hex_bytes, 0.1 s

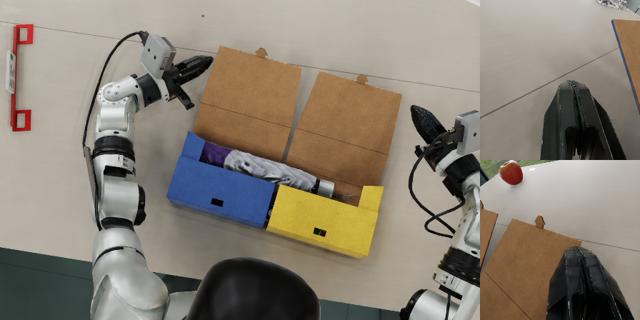R 275 821 258, -42 29 86, 89 32 33, 0. L -57 889 372, 83 21 52, 56 -34 -75, 0. Camera 922, 0 98 22, 100 0 0

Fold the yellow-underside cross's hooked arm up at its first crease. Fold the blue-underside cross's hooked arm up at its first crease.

78E827823800800800FFF800800800800800800FFF
